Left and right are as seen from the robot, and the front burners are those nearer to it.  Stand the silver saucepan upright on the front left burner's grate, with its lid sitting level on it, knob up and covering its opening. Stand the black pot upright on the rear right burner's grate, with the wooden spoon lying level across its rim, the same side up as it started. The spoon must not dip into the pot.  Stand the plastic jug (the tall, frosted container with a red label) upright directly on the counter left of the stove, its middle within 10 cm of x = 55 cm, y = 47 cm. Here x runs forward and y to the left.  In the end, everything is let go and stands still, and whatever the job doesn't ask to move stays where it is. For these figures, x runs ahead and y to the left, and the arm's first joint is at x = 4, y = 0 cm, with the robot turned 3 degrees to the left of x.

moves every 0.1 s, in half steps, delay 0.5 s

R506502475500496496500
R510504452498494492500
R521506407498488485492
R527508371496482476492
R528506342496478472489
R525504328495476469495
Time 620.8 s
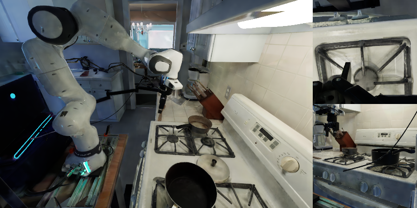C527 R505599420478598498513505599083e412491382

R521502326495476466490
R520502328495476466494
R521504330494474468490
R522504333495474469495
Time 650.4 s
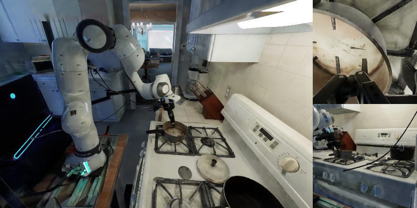C527 R530632430525595481500520598046e436497389

R572472335511488509500
R575484345512488507500
R581488355513486506500
R588494362513486506500
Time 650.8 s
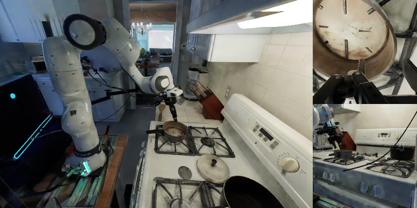C527 R534619426526595484500517599049e430494385

R601498365513486506500
R608504364511486505500
R613510363511486505500
R608524376510486506500
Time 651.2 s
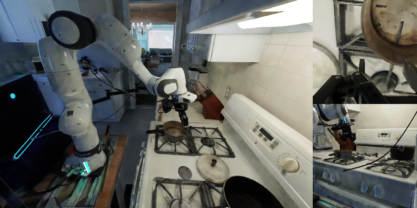C527 R543616399522597489497512599049e430494380

R602536389509486508500
R585546432508488507500
R569552471507490504500
R549534504507490504500
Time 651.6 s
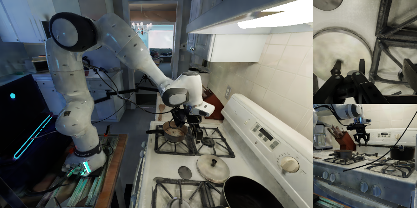C527 R556617372520598496493506600049e438497377

R536514522508490502500
R529492525507492500500
R524482522508492498500
R521478520508494498500
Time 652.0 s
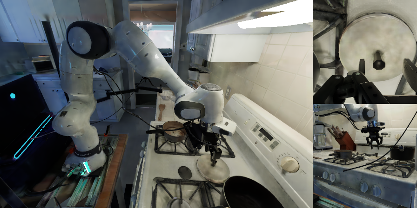C527 R565623355518598497491504600049e449501375

R518480520507494500500
R513484517504494500500
R506490513
R501496505
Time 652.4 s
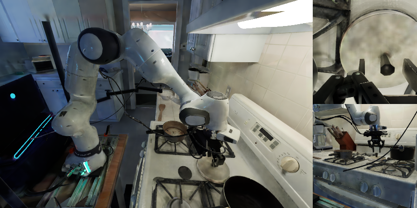C527 R568629355516599498490504599049e455505375

hold
hold
hold
hold
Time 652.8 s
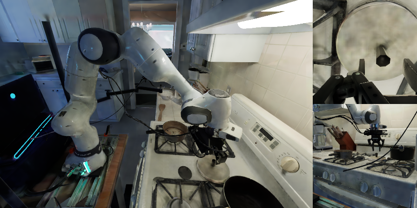C527 R570627357517598500488502599049e456505375

hold
hold
R502516504
R507530504
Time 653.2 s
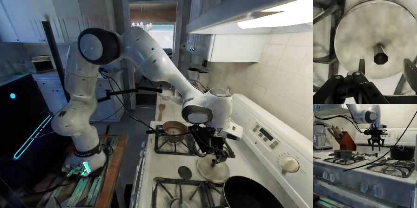C527 R570626357517599501487501599049e456505375

R510544506
R517554506
R523550505
R525544501
R523530497
R519516495499500495500
R518508494500500493460
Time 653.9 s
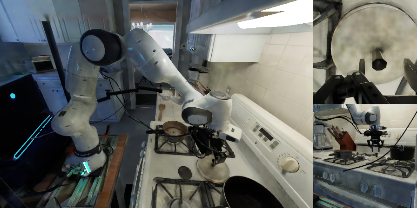C527 R570630358515599501487501599049e457506375

R516504496500500493460
R514502497500500493460
R514502497499502495464
R511504502499500495473
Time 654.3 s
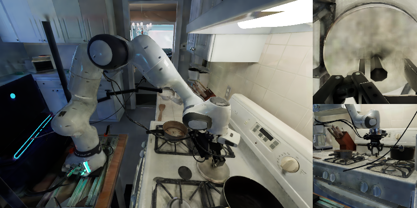C527 R571636359514599501487500599049e461509375

R510504506500500496478
R509504505500500496479
R509504505499500497479
R506488506
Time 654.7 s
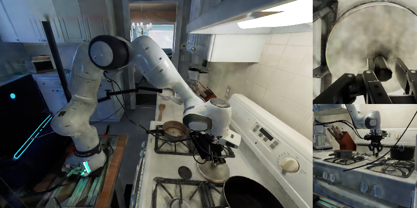C527 R571637358515599502487500599025e462510375

R504472505
R504442516
R504414528
R497402536
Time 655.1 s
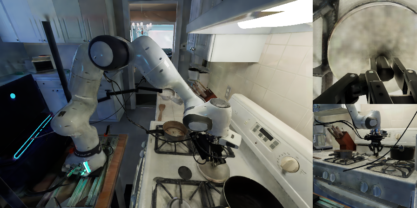C527 R572636358516599502487500599022e462510375

R488402532
R479426515
R477450500497504505490
R476472490497504505490
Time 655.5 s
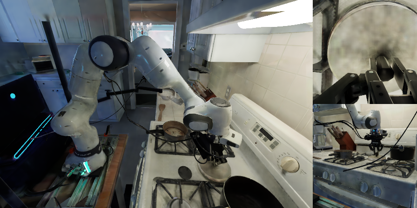C527 R574634359518598502486501599022e461509375

R475482487497504505490
R475484487497504505490
R475484487497504505490
R477484488497504505490
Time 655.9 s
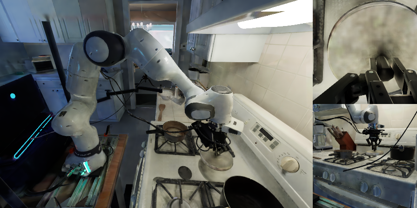C527 R576624365519598503485500599022e458507376

R479484492
R486490496
R492496502
R496500502
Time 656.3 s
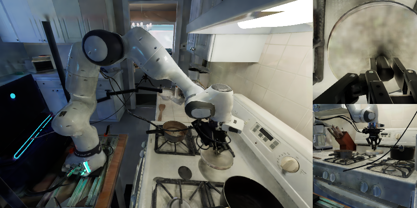C527 R576623365519598503486500599022e457506376

R501504503
R503504502
R505502499
R505502499
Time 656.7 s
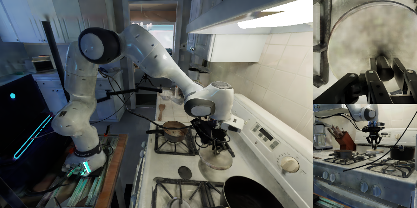C527 R573621363517599501487501599022e455505376

R505502499
R505502499
R505502499
R505502499
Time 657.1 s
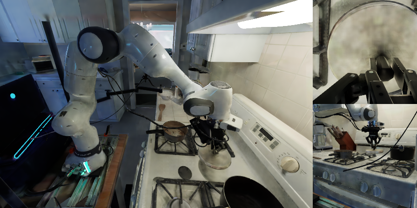C527 R572621364517599501487501599022e454504376

R505502499
R491490515501504498490
R476480532502508497490
R448458562506514494490
R422438586507520492490
R396426606508522491490
R378420616509524489490
R367428623509522489490
R362438624508520491490
R360458623505514491490
